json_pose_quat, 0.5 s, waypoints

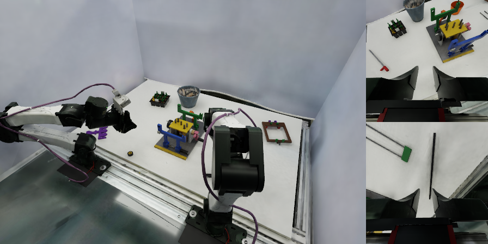R 214 -252 78, 24 -36 -90, -90 -44 -6, 35. L 190 187 145, 89 -28 -36, -34 -93 -11, 44. Camera -290 -340 692, 68 37 -63, 47 -88 -1
{"right": {"position": [0.214, -0.252, 0.078], "rotation": [0.091, 0.824, -0.520, 0.204], "gripper": 0.035}, "left": {"position": [0.190, 0.187, 0.145], "rotation": [0.051, 0.805, -0.173, 0.565], "gripper": 0.044}}

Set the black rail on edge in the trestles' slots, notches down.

{"right": {"position": [0.209, -0.274, 0.060], "rotation": [0.134, 0.810, -0.525, 0.223], "gripper": 0.036}, "left": {"rotation": [0.051, 0.805, -0.174, 0.565]}}
